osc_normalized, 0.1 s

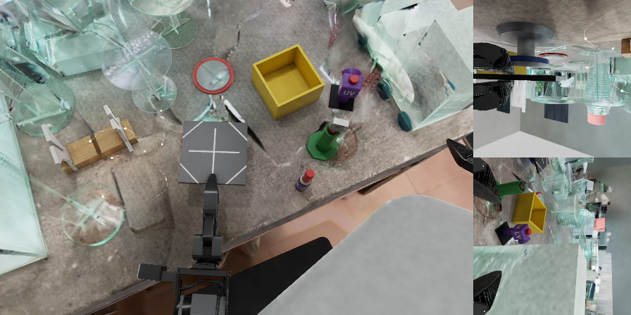R 267 -442 185, 88 38 -28, 40 -92 1, 92. L 364 29 87, 91 -42 -1, 1 -1 100, 8. Camera 171 56 836, 28 -12 -95, -38 -92 0

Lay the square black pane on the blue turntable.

[0.000, 0.000, 0.000, 0.000, 0.000, 0.000, -1.00, -0.002, 0.000, -0.009, 0.000, -0.003, -0.003, 1.00]
